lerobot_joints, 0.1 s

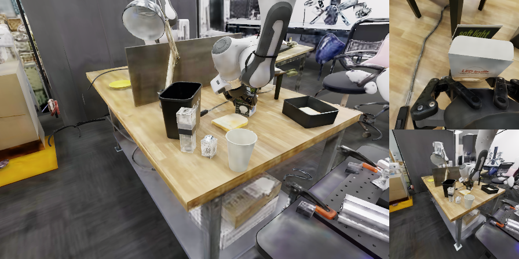R joints 14 43 -19 -111 -54 154 -59, 622 -123 43, 17 -56 -81, -95 -31 1, 74. Camera 9 565 444, 71 -49 -50, -58 -82 -3
{"j1.pos": 14.0, "j2.pos": 43.1, "j3.pos": -19.5, "j4.pos": -111.1, "j5.pos": -53.6, "j6.pos": 154.3, "j7.pos": -59.3, "grip.pos": 84}

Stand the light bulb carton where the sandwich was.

{"j1.pos": 14.0, "j2.pos": 43.6, "j3.pos": -19.6, "j4.pos": -110.6, "j5.pos": -53.7, "j6.pos": 154.3, "j7.pos": -59.2, "grip.pos": 38}
